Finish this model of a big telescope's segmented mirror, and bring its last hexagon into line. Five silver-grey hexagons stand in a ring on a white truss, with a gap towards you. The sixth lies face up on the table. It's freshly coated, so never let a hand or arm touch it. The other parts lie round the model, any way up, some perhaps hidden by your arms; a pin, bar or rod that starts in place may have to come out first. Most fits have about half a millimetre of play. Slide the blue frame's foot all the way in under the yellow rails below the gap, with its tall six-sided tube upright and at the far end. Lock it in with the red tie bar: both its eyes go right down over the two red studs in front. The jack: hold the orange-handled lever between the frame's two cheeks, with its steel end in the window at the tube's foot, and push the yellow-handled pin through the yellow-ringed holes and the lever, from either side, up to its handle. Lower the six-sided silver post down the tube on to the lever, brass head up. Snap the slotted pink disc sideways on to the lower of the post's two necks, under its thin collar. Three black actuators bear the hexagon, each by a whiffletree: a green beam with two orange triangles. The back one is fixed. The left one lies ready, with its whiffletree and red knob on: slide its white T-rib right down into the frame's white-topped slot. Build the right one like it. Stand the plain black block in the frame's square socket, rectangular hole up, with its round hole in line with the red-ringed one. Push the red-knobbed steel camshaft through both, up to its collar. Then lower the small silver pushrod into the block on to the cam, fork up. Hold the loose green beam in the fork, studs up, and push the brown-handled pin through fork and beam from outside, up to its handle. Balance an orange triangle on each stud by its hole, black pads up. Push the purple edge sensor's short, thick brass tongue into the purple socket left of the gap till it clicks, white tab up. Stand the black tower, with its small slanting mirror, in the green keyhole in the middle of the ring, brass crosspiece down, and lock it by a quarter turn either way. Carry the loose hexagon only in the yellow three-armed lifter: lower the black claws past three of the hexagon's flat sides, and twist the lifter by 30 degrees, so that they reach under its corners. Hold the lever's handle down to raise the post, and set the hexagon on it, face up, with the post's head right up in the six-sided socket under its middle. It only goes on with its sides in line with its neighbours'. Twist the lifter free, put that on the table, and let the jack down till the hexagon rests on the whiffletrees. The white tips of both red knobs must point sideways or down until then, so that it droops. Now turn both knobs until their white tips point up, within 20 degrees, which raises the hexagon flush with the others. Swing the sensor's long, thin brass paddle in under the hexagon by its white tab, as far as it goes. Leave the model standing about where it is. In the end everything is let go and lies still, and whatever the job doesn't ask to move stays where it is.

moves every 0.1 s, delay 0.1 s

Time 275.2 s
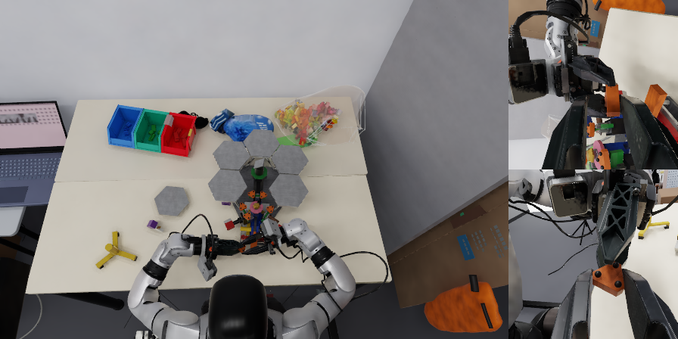C562 R494732311405507468470516594022e562728288 L495731311597524501477595477023e427736279

hold
hold
hold
hold
L495499500
L490497500
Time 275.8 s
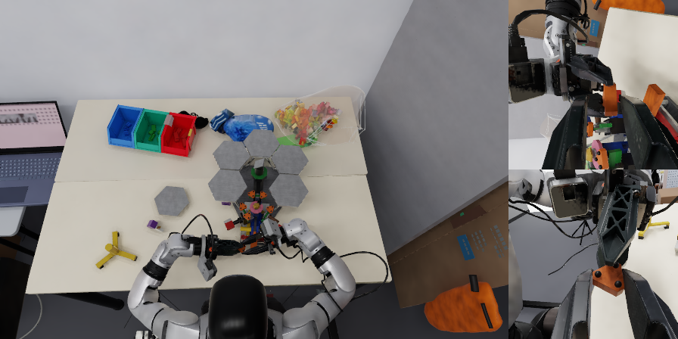C562 R494732311405507468470516594022e562728287 L495732312597525502476594477023e427736278

R501498507499508500490 L487496500
R502496514497516500490 L486494500
R503494518497521499490 L486495500
R503494519497522498490 L486495500
R504495519497522497490 L484500505498498507515
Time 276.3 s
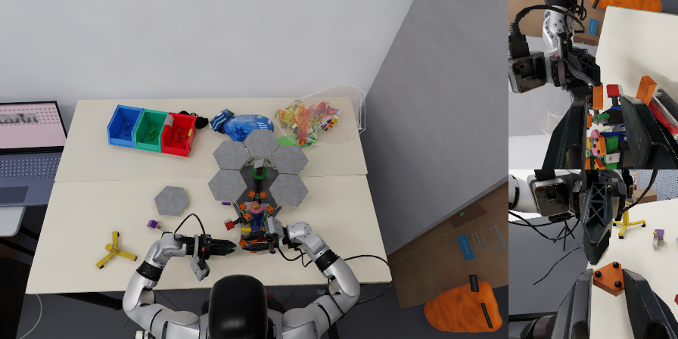C562 R495731316401508486488519597022e565727285 L489731312597526502476594477023e425734277

R504496518497522497490 L481506510496494515515
R506498518497522496490 L480510513495492520508
R507499518498522495490 L481513512494492520500
R508499518498522494490 L481513511495492520500
R509500518499521493490 L479514511496491521500
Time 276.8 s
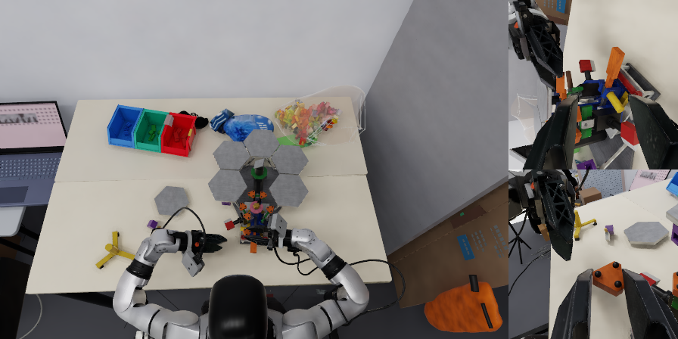C562 R498731324403515520523522595022e569724280 L481735316587548508456584469037e421727276

R511502517499521492490 L478514511496490521500
R512504518499521491490 L476515512497490522500
R514505517500521491490 L474516513497490522500
R515505517501521490490 L473515513498489522500
R517504516502521489490 L471515514498488522500
